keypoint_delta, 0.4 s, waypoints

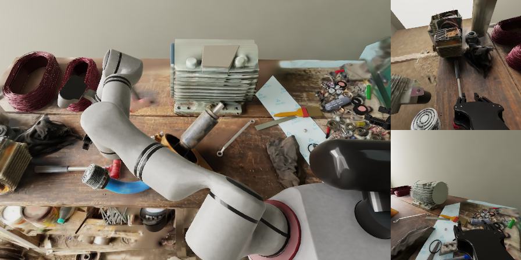R 584 609 549, -46 35 81, 87 0 49, 62. L -341 655 471, -50 86 -8, 7 13 99, 29. Camera 780, 0 78 62, 100 0 0

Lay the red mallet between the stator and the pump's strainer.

R500500500496500498504500502 L502502500501501504500500495
